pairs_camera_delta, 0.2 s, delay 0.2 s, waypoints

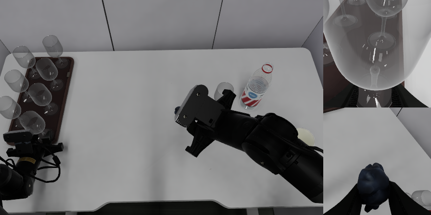R 64 19 599, -42 -14 90, 56 -82 14, 28. L -383 91 892, -7 -51 85, 100 -10 2, 37. Camera 866, 0 -47 -88

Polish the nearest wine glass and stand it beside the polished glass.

R: position x=+0 y=+0 z=+0 rotation rx=-0.1 ry=+0.4 rz=-0.6 grip=-28 | L: position x=-3 y=-5 z=+0 rotation rx=+0.9 ry=-1.0 rz=+0.8 grip=-1
